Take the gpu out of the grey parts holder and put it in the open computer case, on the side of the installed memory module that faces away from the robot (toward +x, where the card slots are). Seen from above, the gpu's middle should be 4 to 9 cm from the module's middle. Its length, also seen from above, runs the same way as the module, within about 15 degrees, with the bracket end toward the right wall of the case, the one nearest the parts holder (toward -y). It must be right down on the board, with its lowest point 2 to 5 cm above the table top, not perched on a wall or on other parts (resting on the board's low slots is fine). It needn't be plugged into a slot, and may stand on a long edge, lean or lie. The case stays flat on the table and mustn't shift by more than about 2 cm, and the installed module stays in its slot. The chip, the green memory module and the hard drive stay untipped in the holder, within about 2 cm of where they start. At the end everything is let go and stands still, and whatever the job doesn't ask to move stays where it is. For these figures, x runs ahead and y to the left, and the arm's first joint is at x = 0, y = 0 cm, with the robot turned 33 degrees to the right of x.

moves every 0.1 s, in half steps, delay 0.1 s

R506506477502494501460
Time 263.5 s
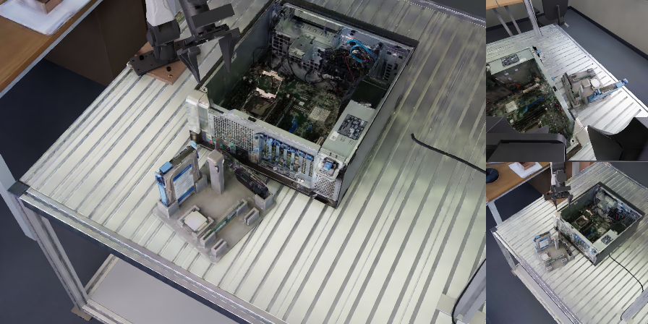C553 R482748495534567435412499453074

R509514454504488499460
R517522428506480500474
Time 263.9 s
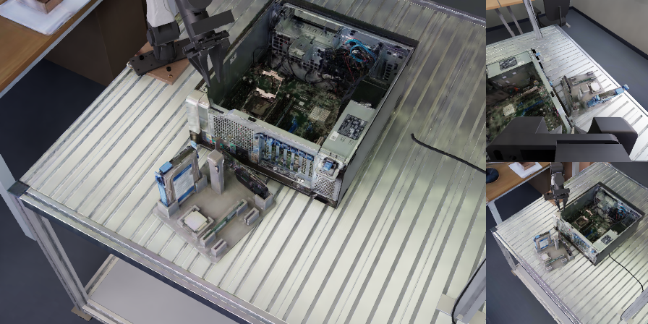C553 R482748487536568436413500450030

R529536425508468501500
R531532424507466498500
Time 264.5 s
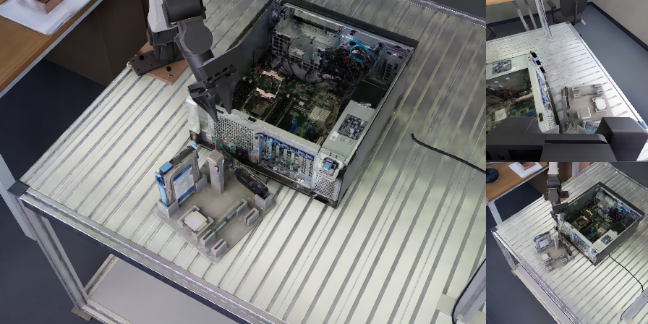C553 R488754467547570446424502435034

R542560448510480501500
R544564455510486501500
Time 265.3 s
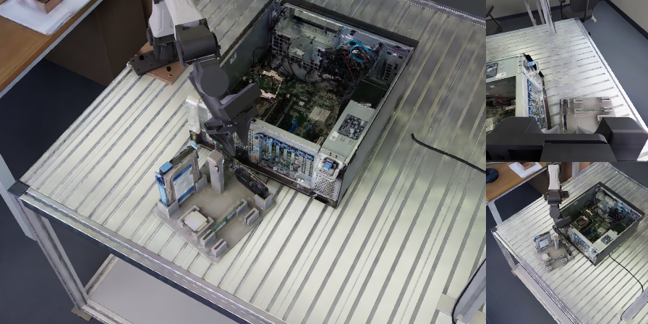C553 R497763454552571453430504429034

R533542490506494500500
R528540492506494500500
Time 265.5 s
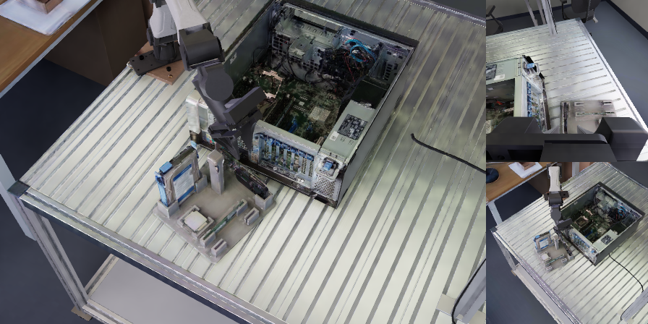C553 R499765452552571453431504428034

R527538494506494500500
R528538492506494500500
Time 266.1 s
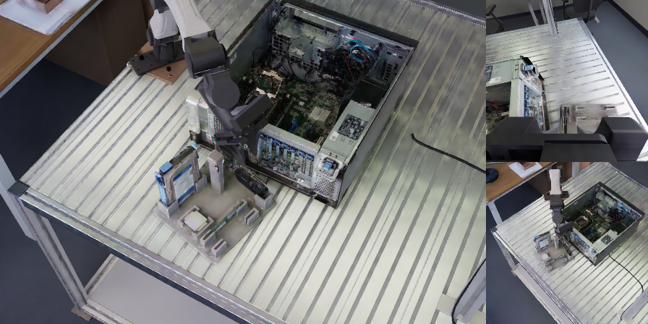C553 R502767450553571454432504427034

R516530503506496500500
R516530503506496502500
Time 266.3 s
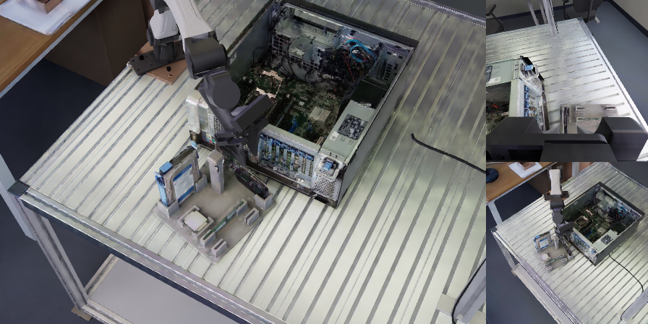C553 R502767450553571454432504427034

R514530502508496502500
R514530502508496502500
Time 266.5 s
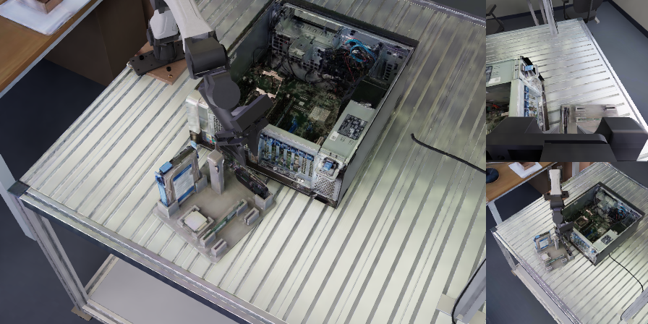C553 R503767450553571454432504427034

R511528506508496502500
R503522509506498500500
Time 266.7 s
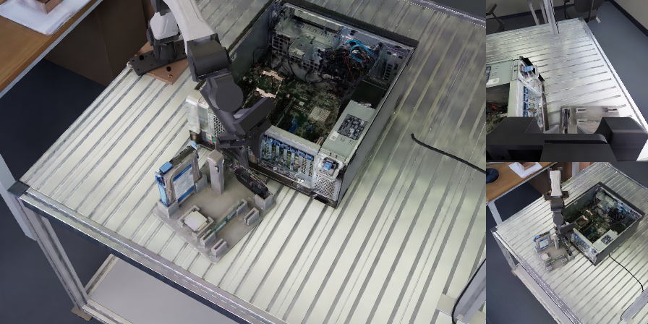C553 R504769449553572455433504426034

R499512508
R498506508
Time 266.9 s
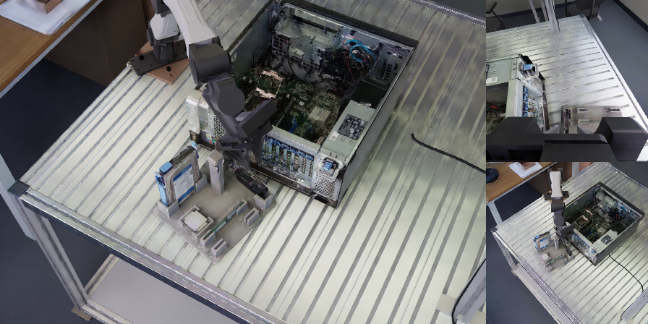C553 R505770449554572456433505426034

R498508506
R496508505
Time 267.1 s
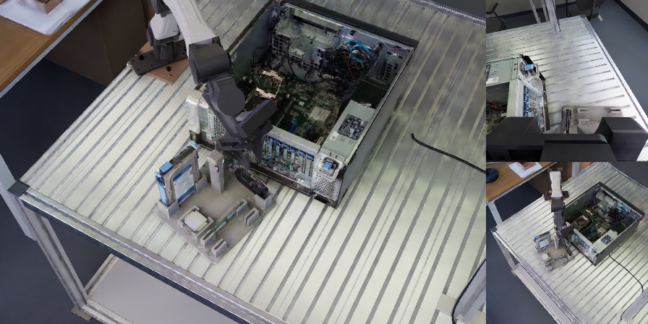C553 R505770449554572456433505426034

R496506505
R497504503
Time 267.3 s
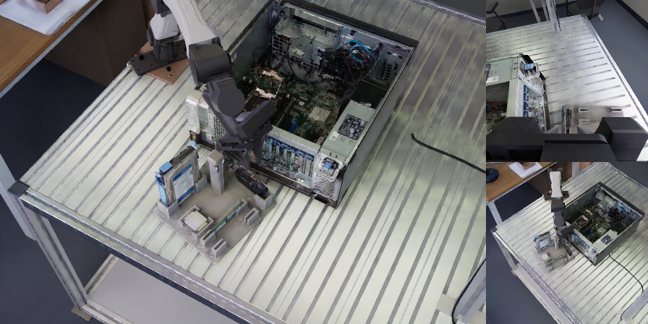C553 R505771450554572457433506426034

hold
R498496499
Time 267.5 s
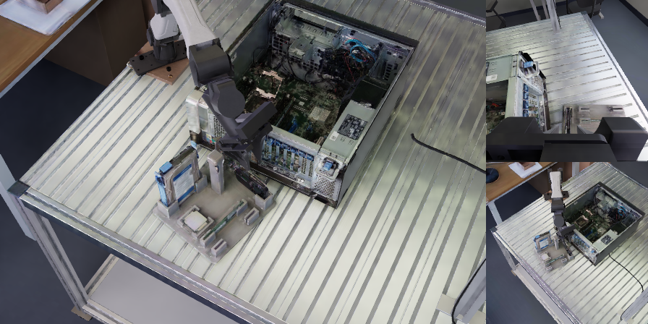C553 R505772450554573458433506426034

R498494499
R499494497
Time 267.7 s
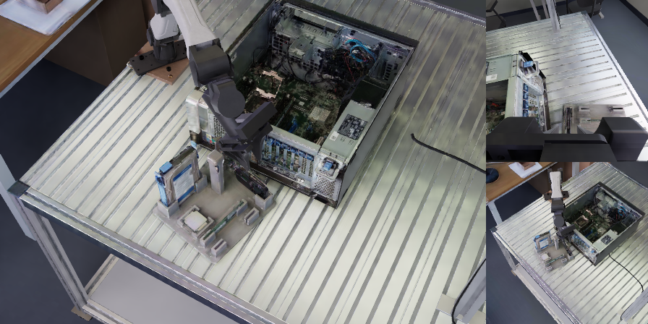C553 R505772450554573458433506426034

R499492497
R499492497
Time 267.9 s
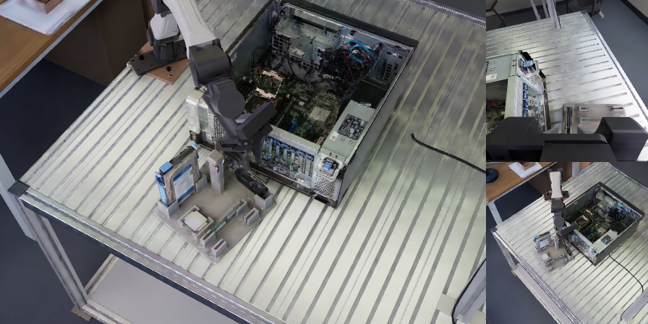C553 R505772450554573458433506426034

R499492497
R499492497
R501492498
R501492498
R501492498
R513508492499498502500
R528526484501496503500
R531552481503498505500
R533576481504498506500
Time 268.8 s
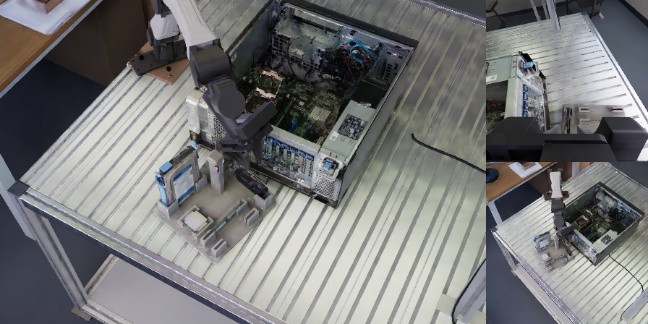C553 R505772449554572457434506425034

R526586490508498507500
R515584492506500506500
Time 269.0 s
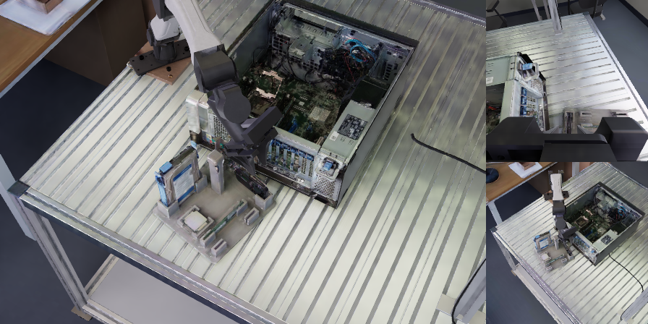C553 R508775448555572458435506424034

R506578494504502506500
R503574497504502506500
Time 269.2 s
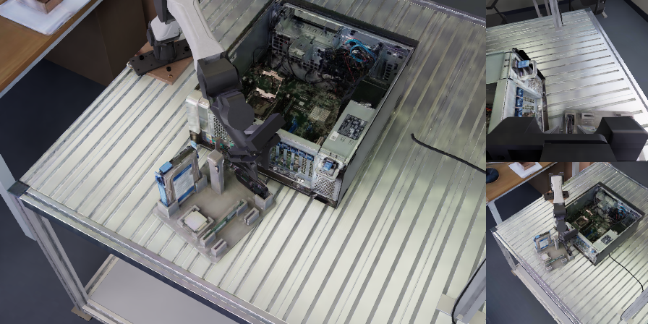C553 R509779448555573459435506424034

R503568497504502506500
R504562495504502506500
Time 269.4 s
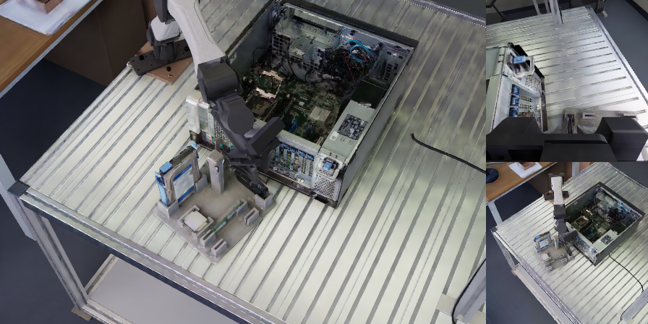C553 R509781448555573459435506424034

R503560497504502506500
R501562498506502506500
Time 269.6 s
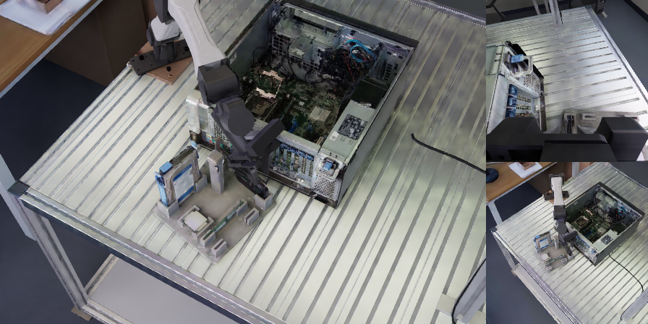C553 R509782447555572458435506424034

R500566500506502506500
R498568499506502508500
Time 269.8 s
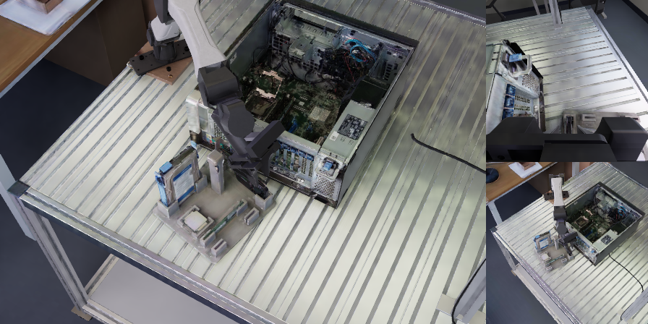C553 R510784447555572458435506424034

R497564501506502508500
R497558501506502506500
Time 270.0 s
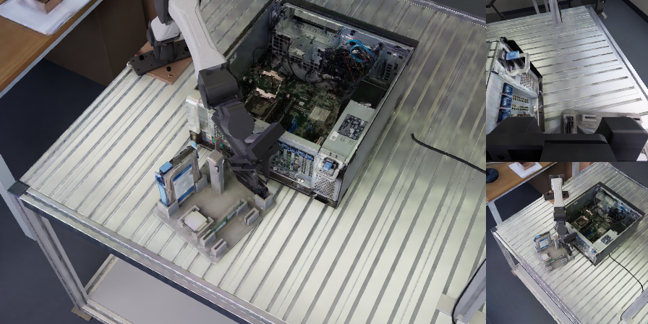C553 R510785447555572458435506424034

R497550501506502506500
R497546501506502506500
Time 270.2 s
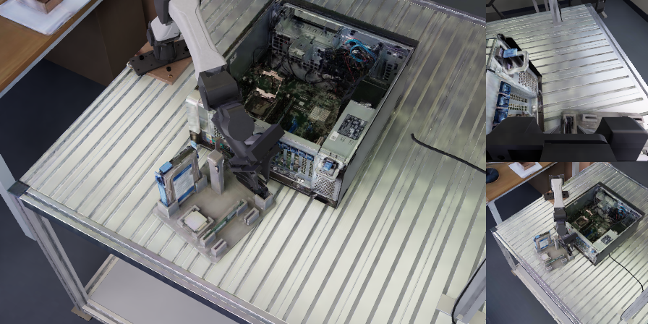C553 R510786447555572458435506424034

R497546501508502509500
R497546501508502509500
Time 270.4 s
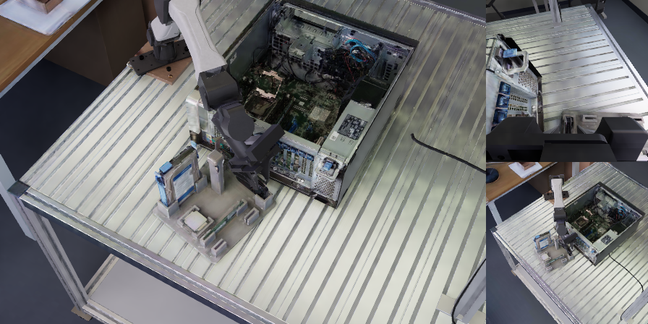C553 R510787447555572458435505424034

R497540503506502506500
R499522502504502506500
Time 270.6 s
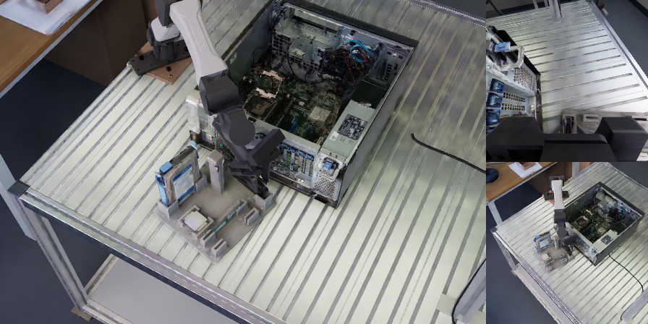C553 R509791447554574460435506424034

hold
R502496501
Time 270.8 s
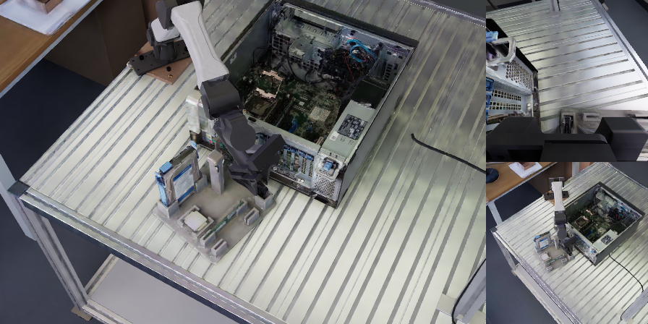C553 R509793447553575460434506425034

R502494501
R500494500
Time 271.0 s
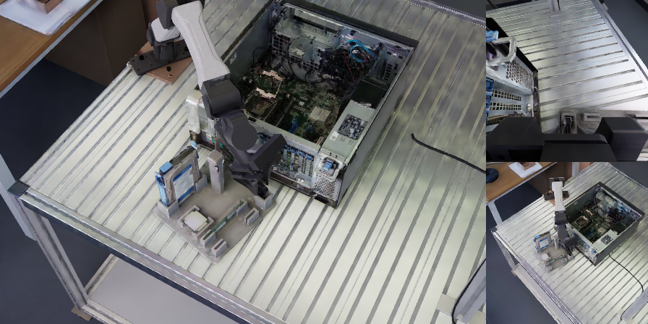C553 R509793447552575460434505425034

R498494499
R500494500
R500496500
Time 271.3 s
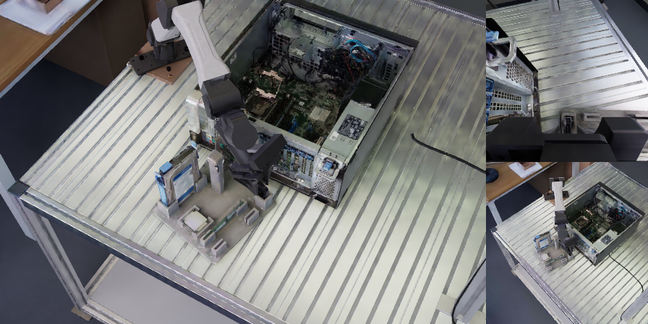C553 R509792447552575460434505425034

hold
hold
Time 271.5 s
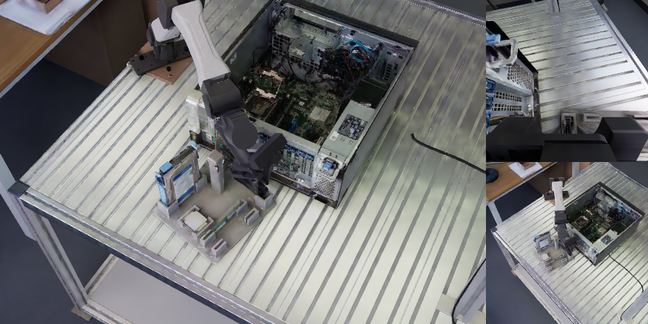C553 R509792447552575460434505425034

hold
hold
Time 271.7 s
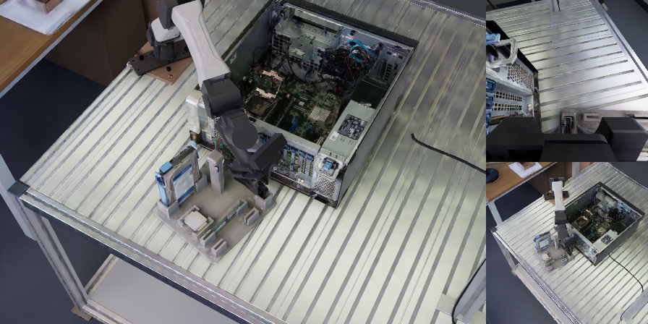C553 R509792447552575460434506425034

hold
hold
R500500500498500499466
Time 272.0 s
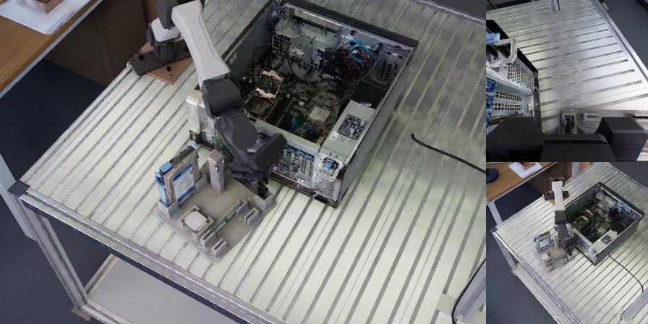C553 R509792447552575460434506425034

R498500499498500499466
R500500500498500499480
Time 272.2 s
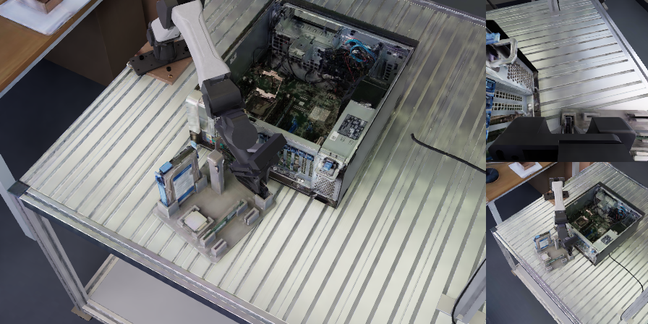C553 R509792447552575460434506425017

R500500500498500499488
R500500500498500499488
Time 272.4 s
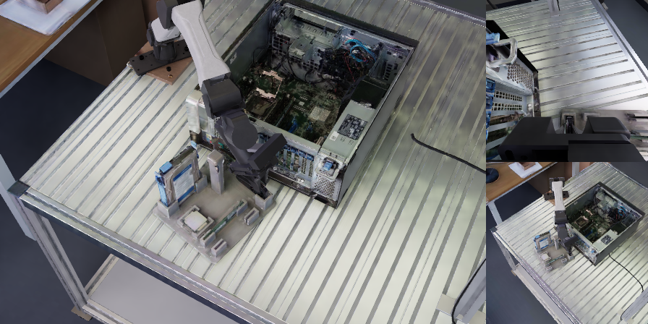C553 R509792447552575460434506425013

R498500499500500500488
R501494498499500497490
R501486496
R501474496
R504460495497500497490
R502444494
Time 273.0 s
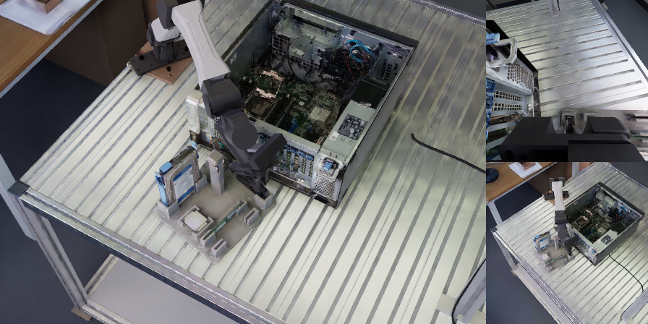C553 R509792447552576460434506425013

R502430492
R502420492
